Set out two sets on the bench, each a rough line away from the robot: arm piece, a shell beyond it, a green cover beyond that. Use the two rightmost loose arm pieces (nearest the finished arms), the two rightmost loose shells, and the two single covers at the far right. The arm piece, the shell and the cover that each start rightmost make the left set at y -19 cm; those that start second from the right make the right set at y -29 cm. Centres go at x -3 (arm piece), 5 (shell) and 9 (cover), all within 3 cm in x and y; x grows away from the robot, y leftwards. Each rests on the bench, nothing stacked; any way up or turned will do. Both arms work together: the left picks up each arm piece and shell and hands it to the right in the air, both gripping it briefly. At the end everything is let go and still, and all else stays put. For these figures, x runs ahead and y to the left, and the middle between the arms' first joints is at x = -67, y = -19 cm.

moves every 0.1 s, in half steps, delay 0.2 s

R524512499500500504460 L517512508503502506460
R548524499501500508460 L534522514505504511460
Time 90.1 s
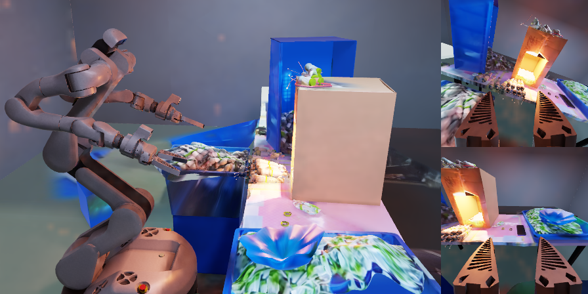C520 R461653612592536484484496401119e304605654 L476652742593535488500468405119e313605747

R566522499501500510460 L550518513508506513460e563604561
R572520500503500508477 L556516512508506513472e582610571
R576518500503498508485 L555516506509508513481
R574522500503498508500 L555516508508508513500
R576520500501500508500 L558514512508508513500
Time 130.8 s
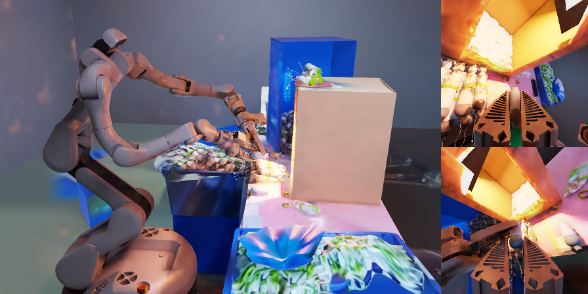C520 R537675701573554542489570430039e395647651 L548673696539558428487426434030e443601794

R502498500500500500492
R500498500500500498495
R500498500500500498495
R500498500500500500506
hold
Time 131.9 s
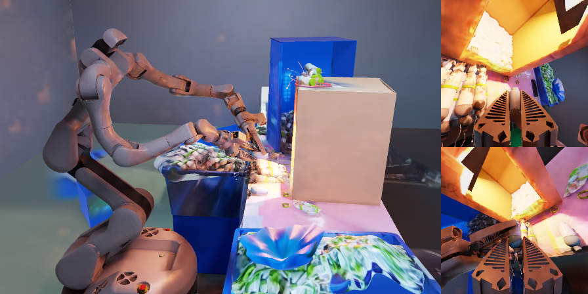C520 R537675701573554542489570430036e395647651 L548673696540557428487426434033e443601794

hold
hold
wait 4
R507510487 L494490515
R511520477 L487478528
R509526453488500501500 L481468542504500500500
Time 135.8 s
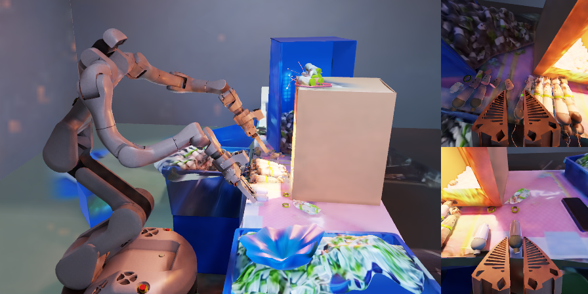C520 R532706649561579492487499401036e404647639 L557690756556583500507495400045e439597799

R498508496 L507504509
R498508496 L505506508502498500500e508492497
R498508496 L505506509502498500500e508492497
R498508496 L513494511502498498500
R500504498 L509496507
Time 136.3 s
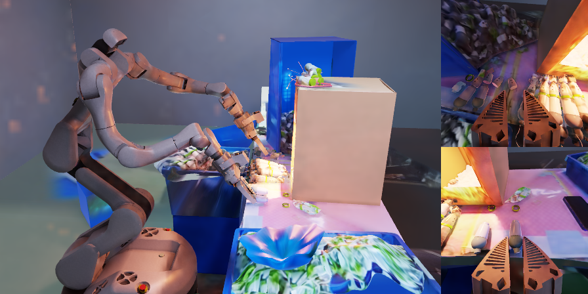C520 R532707650561579492488499401036e403647640 L557693758556583503508499400045e440597798

L506496501
L504496500
L504496500
L504494500
L504494502
L504496500
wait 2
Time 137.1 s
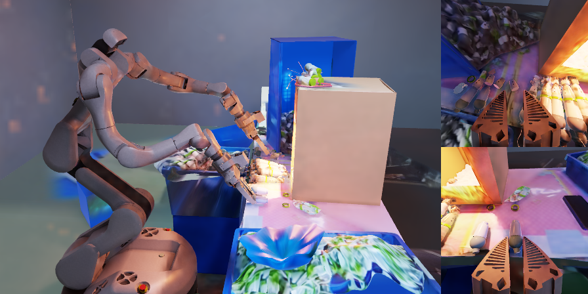C520 R532708649561579492487499401036e403647640 L558693759557582504508499400045e440597798

hold
R500500500500500500516 L514510502500502500496
R500500500500500500516 L528520503500504500496
R500500500500500500510 L539530504500504500500
R500500500 L547536503500506500500
R498486500 L534538502
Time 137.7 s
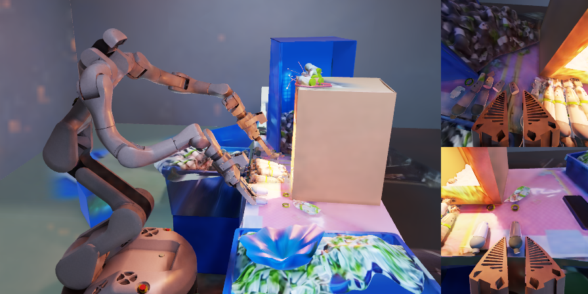C520 R532708649561579492487499401050e403647640 L562695760557582503507499400042e443597796

R496472500 L520534500
R496454502508498501500 L510530497
R498452504515496504500 L506522497
R502452502512496503500 L502518500
R504462504508498501500 L502512500
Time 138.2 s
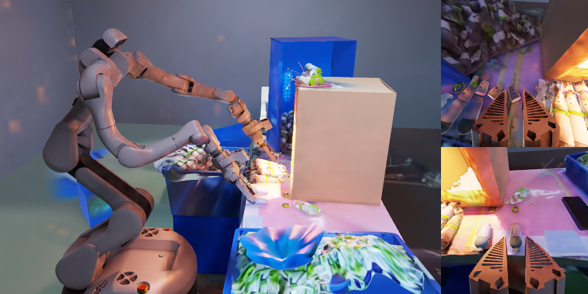C520 R531703649560580495488503401050e404646641 L568704760557582502504499400042e448599790

R504470502510498501500 L500510500
R504472504512496501500 L500510500
R506472503512496501500 L500508500
R506476497508498501500 L498506500
R505482489506498501500 L498506500
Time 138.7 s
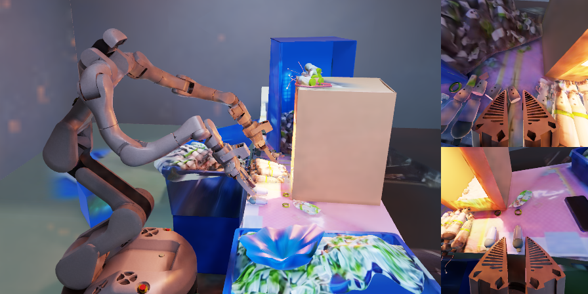C520 R531695651558581505491513401050e409644641 L569706760557582502505499400042e448600788

R503484494 L498508502
R503486492504500502500 L498508502
R504484496506500501500 L496508502
R505486491504500500500 L496506500
R504492496 L496506500
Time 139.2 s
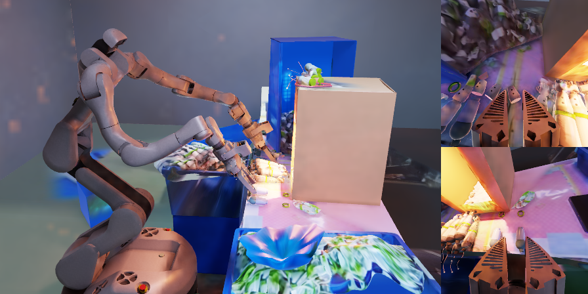C520 R531692651557582512492519402050e412643636 L569707760558582502505499400042e449600788

R502494500e502500484 L498506500
R502494502e502498486 L498506500
R502498496 L498504500
R502496500
hold
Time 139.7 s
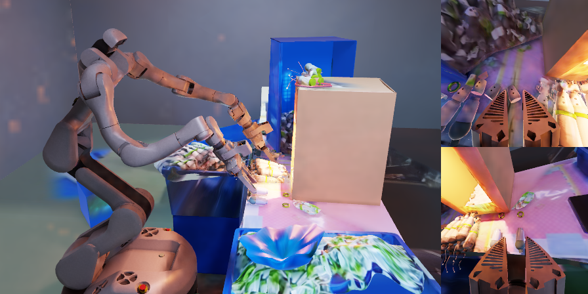C520 R531691650557581513492521402050e412643633 L569707760557582502505499400042e449600788

R502498498
hold
hold
hold
hold
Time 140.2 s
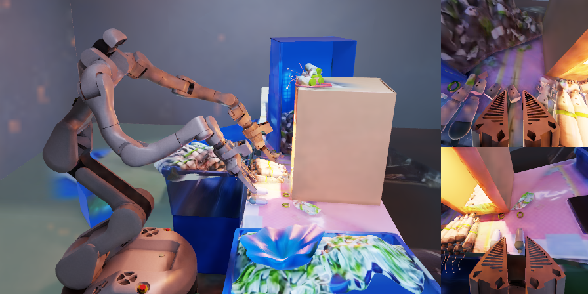C520 R531691650557581512492520402050e413643633 L569708760557582502505499400042e449600788

L500500500500502500495
L500500500500502500495
L500500502500500500494
L500498502500500500494
L500498500500500500494
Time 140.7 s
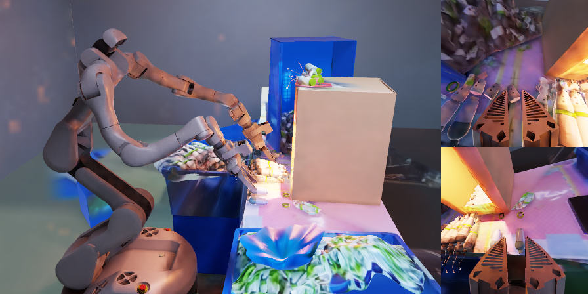C520 R531691650557581512492520402050e413643633 L569708760557582501504499400036e449600788

L500498500500500500494
L500500498500500500495
L500500498500500500495
R501496506506498501495 L498476496500500500507
R499494510510496503495 L495452494
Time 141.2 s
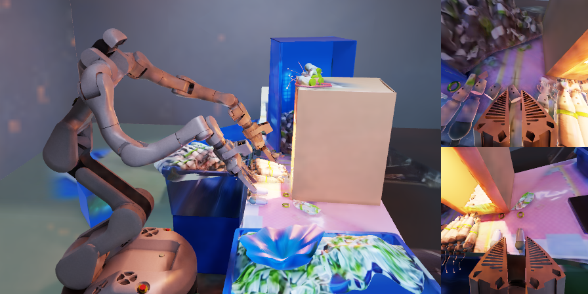C520 R531691650557581512492520402050e413643633 L569708760557582502504499400032e448600788

R501490510513496505495 L489436489498506498500
R502490514515496504500e511492458 L486430485498512496500
R502492504510496503500e507494451 L483440490498510496500
R504494498510496503500 L476452481493520495500
R501488512517494504500 L466458470491532491500
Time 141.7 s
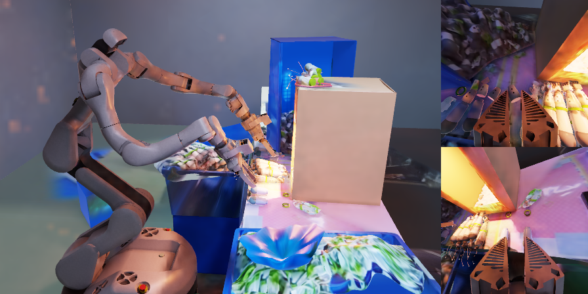C520 R531689655554581523495530405045e415641629 L567694758559581498500498400032e444596794

R502484516521494504500 L463464474491534487500
R502484518521494504500e511484451 L465468476491532487500e446482542
R502484518519494506500e510482443 L467472472491534487500
R504488504517496506500 L462482464489534489500
R505484508519496504500 L466482462489534489500
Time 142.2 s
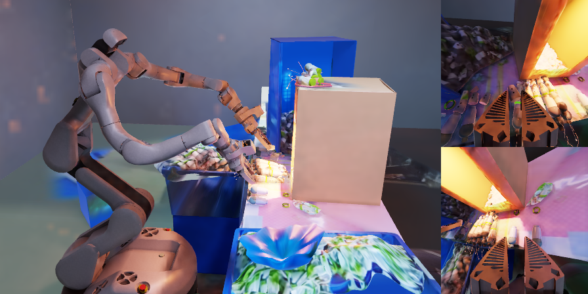C520 R531686660549578539499545411045e418638621 L559683749563573474472490405032e434590805

R502484518519494504500 L467482457491534487500
R502482518519494504500e511478458 L468486447491534487500
R502482518521494504500e511476453 L467490439489534487500
R508486501517496504500 L471494437489532487500e496530496
R505486509517496504500 L473500437489530489500e499540492
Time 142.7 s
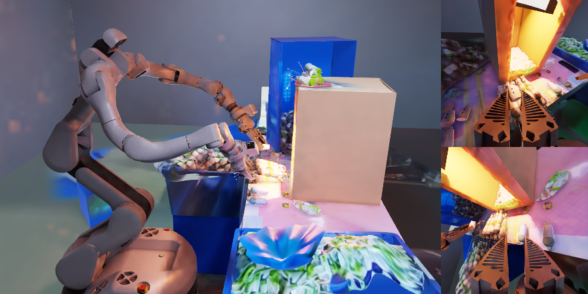C520 R530682666542572554502559420045e422634613 L550677736558562447442486420032e428588808

R501490510510496503500e507482473 L475512453491520495500
R499492510510496503500e507480469 L481506452493520493500
R508484503514498502500 L479498438491528489500
R507488505512498503500 L484498449491522493500
R501492510510496503500 L488494449491520491500
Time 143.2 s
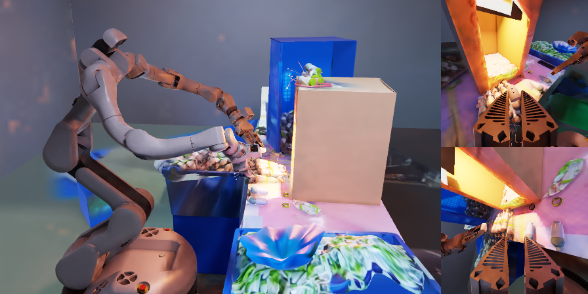C520 R531679669538566565502570428045e424629606 L543677722548553430423486437032e429594806

R500488516514494502500e516474478 L481494438491526489500
R499490512512494503500e511474475 L486496449493520491500
R514482496510498501500 L488492449491522491500
R509480509514496502500 L479494438491528489500
R501490512512496503500 L488494449493520491500
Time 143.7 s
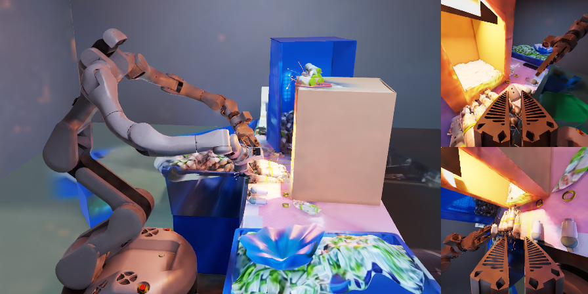C520 R530677672533559574503577437045e428625604 L537677709536545418411488455032e434601801

R501488512512496503500e515480494 L488492449491520491500e526530461
R498490514512496503500e517478494 L484494445491524491500e533532452
R513480505512498501500 L486496445491522493500
R507484507510498501500 L495494452493516493500
R503488508506498501500 L498496460495510494500
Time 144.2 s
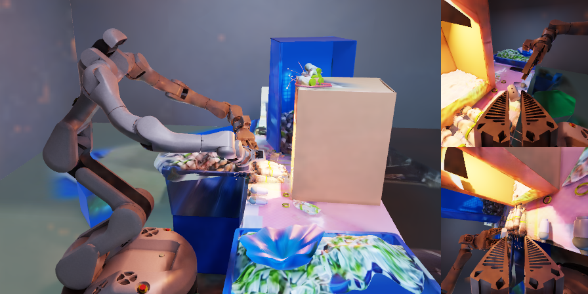C520 R530675675529551581503584446045e432620604 L532677697520537409403492476032e441607792

R499494508506496501500 L496496468498508496500
R497496508506496501500 L495498474498508496500
R501492506e507486493 L498498480498506496500
R498496504e503488490 L498500482498504498500
R508488497502500500500 L498500486500504498500
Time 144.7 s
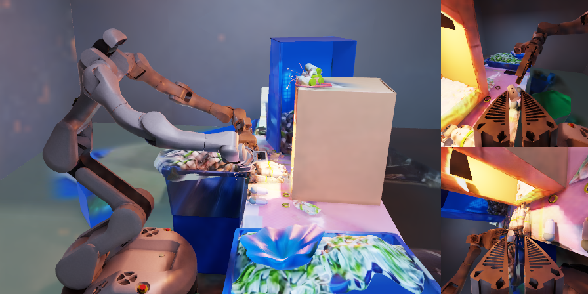C520 R530674677526547584502587451045e436617606 L531676689514533406401495484032e446609784

R502492504 L498500486500504498500
R500496504504498500500 L498500486498504498500
R498498504 L496500486498506498500e518492478
L499500490e517490486
L508490497
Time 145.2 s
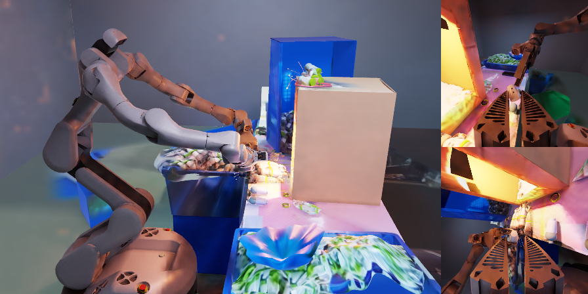C520 R531673678525545586502588453045e437616606 L530677686510532406401496488032e449610780

Re499496490 L504494500
Re499496490
R506490497
R500494502
R496502502
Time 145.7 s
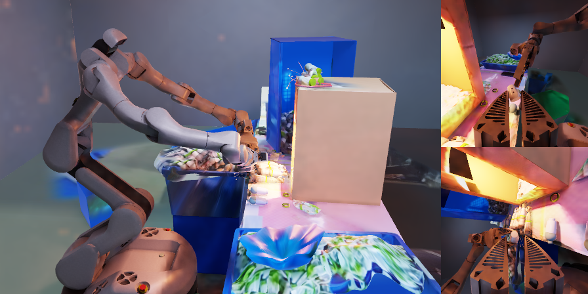C520 R531673678525545585503588453045e437615605 L530676685510531405401496489032e451609778

R496502502
R496502502
hold
hold
hold
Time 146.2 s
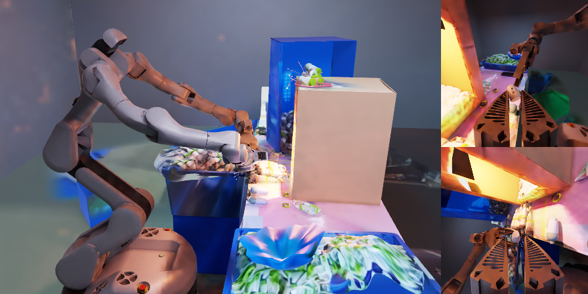C520 R531672678525545586503588453045e437615605 L530676685510531405401496489032e451609778

hold
R507504507
R512508515
R512508519500500502495
R510508517500500502495
R508506515500500500495
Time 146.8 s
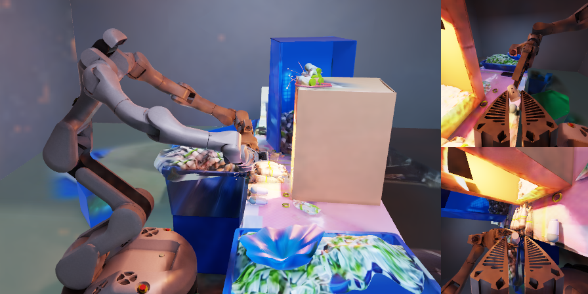C520 R532674680525545586502588453043e438614607 L530676685510531405401496489032e451609778

R507504511
R503504506
R503504506
R503506508
R503506510
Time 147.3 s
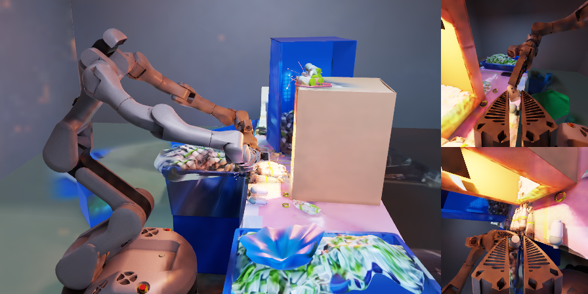C520 R534675683525545586502588453037e440614611 L530676685510531405401496489032e451609778

R503504510
R501502506500500500495e500498496
R500502502500500500495e499498492
R506498495500500498494
R506494497502500498494
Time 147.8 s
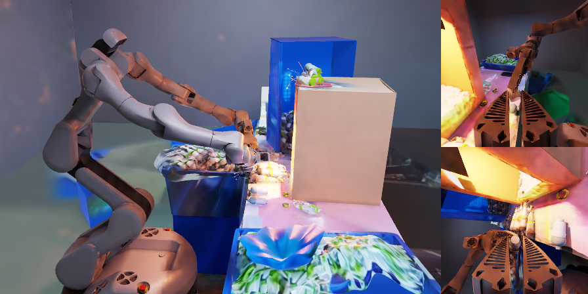C520 R533676685525545586502588453034e441614612 L530676685510531405401496489032e451609778

R502498500500500500494
R500502500500500500494
R500500500500500500494
R500500500500500500494
R500500500500500500495
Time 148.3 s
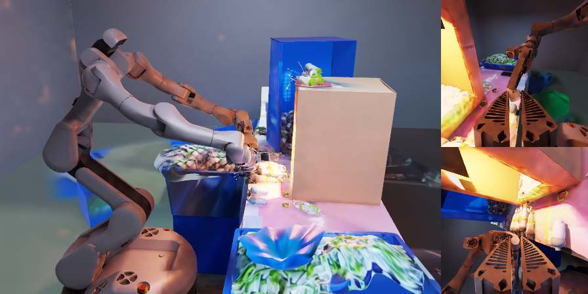C520 R534676685525545586502588453024e441613612 L530676685510531405401496489032e451609778

R500500500500500500495
R500500500500500500507
hold
hold
hold
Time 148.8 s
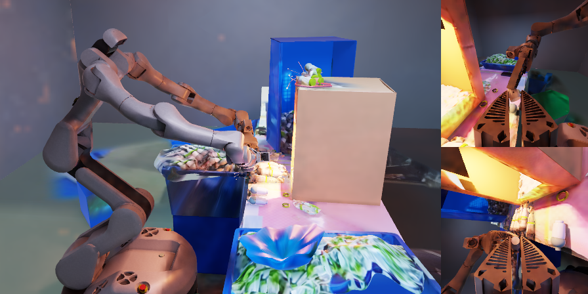C520 R534676685525545586502588453023e441613612 L530676685510531405401496489032e451609778

L500500500500500500516
L500500500500500500516
L500500500500500500510
hold
hold
